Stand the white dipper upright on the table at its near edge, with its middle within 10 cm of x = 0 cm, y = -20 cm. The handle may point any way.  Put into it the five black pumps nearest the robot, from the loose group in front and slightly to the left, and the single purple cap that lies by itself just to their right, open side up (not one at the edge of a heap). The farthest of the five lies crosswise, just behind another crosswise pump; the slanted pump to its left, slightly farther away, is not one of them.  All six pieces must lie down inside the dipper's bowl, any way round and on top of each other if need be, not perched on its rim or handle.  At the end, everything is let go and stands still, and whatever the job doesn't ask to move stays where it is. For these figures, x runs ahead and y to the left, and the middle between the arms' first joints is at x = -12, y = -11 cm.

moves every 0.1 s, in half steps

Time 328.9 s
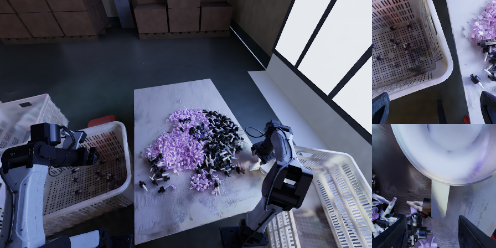C548 R594682348500600501539501408054 L393638327498588547600499508098

R498508488492502503500
R498504488494502501500
R497502490
R499500492
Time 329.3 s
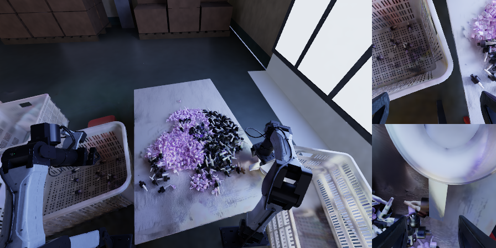C548 R594683347499600499538499407054 L393638327498588547600499508098

R499500494
R501500496
hold
hold
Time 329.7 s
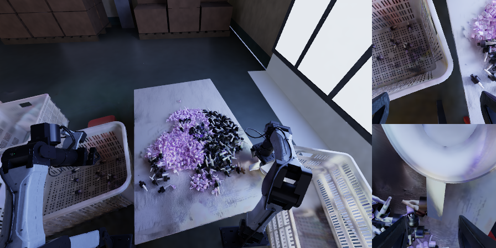C548 R594683346499600498538498407054 L393638327498588547600499508098

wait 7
R498518498 L521518497498496500492
R497538493502502500500 L544536492496492499492
R499564496502504500500 L573558486490480497482
R501572506508506499500 L583564483490468497486
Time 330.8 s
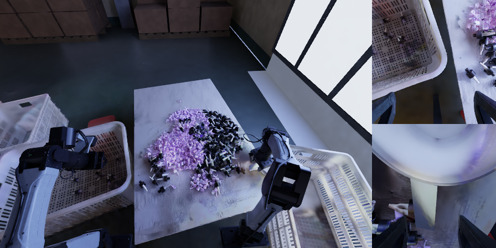C548 R592692342497600492537494407054 L402646325499592540600498508081

R505560519513506496500 L585566486490456497479
R509548525513504496500 L581572487488448496486
R510522530513502496500 L578572489488442496479
R509510525510502497500 L578576489488440498486
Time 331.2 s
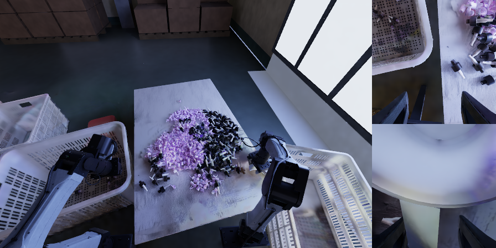C548 R593698343498600496536496407054 L419658321494595531598499522054

R506506517506502499500 L580580491486440498486
R503506510 L582584489486440498493
R501506508502500500460 L570570492492452499500
R501506508502500500460 L558558492498464500500
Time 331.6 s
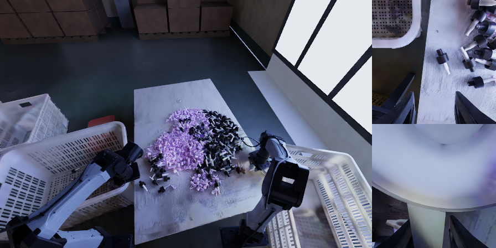C548 R593698344499600497535498406030 L434671319490597520591501540044

R501506506502500500464 L529532496504474501500
R499506504502500500477 L508516501504482503500
R499488504500500500477 L493506503504486503500
R499472504500500500477 L490504501501490504500
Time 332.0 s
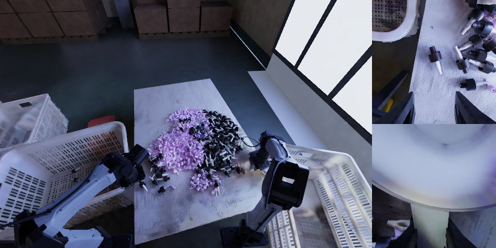C548 R593698344499600497535498406024 L438673319490597521588499547044

R499436504 L488504498499494506500
R499402504 L488504496499496506500
R499396504 L490504497499498506500
R497408493 L493504495
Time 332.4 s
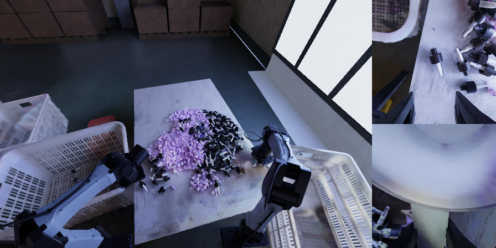C548 R594688347500600499535499406024 L437674319488597522587499549044

R492440483 L495502495
R491460480 L496502497
R494470487
R497472493
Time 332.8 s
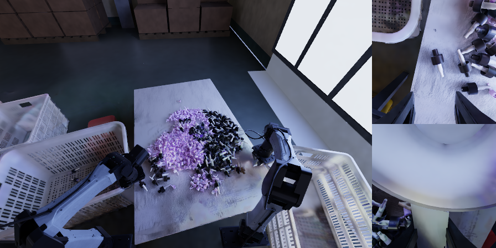C548 R593685345498600495535496406024 L436674319487597522587500549044

R498474500
R500480502
R500484502
R499492504
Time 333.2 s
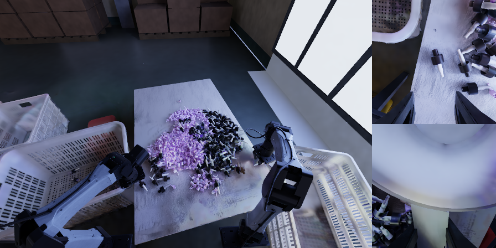C548 R593682345499600497535498406024 L436674319487597522587500549044

hold
hold
hold
R478500497 L500518502494494497500
R457496490500496500490 L499536506493490495500
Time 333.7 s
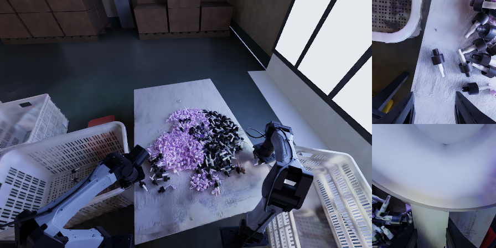C548 R593681345499600498535498406024 L436675319487597521587501550044

R413492476500480500490 L503556510485482490500
R376492464500464502490 L504564515484474484500
R351492453498448502490 L509564521485470478500
R344492450498440502490 L513564520485470476500
